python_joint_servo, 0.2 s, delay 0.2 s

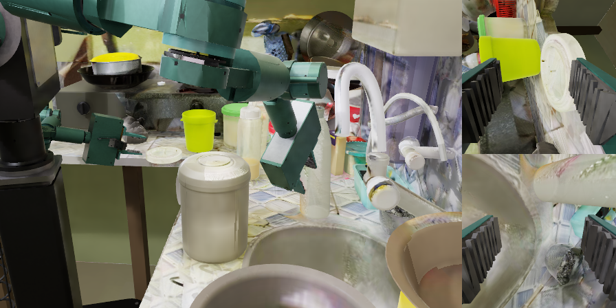R joints -16 36 3 -88 77 41 -80, 568 -288 164, 45 44 -78, 59 50 63, 56. L joints 96 95 -14 -88 78 110 -6, 228 256 79, 89 33 -31, -29 -11 -95, 46. Camera 233 -1014 503, 22 91 -35, 97 -23 0
right.servo_j([-0.272, 0.623, 0.057, -1.531, 1.351, 0.715, -1.391])
right.gripper.move(0.056)
left.servo_j([1.677, 1.656, -0.252, -1.534, 1.359, 1.922, -0.111])
left.gripper.move(0.046)

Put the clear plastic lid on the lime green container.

left.servo_j([1.630, 1.651, -0.202, -1.321, 1.320, 1.932, -0.303])
